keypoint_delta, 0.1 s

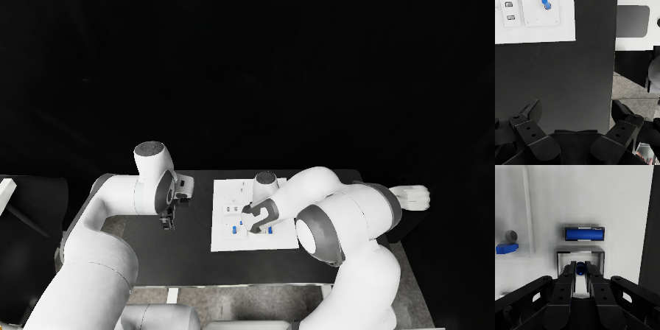R 83 1036 546, 1 100 -1, 5 -1 -100, 11. L -234 786 438, -1 100 -2, 1 -2 -100, 85. Camera 1093, 2 76 65, 100 -2 0

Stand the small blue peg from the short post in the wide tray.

R499511501500499490499500513
